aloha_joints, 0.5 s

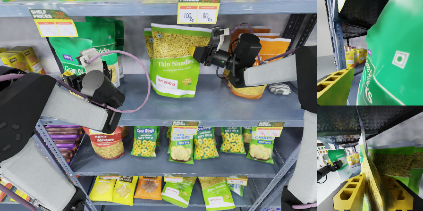R joints 10 111 74 53 -52 21, 486 -66 215, 46 87 17, 89 -44 -13, 25. L joints -20 87 33 86 -66 27, 351 315 195, 63 74 22, 75 -66 5, 75. Camera -137 47 427, 79 3 -62, 2 -100 -1
[-0.347, 1.514, 0.579, 1.504, -1.144, 0.478, 0.80, 0.167, 1.929, 1.293, 0.919, -0.900, 0.361, 0.27]

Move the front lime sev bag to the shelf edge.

[-0.347, 1.514, 0.579, 1.504, -1.144, 0.478, 0.80, 0.208, 1.783, 1.093, 1.025, -1.004, 0.409, 0.20]
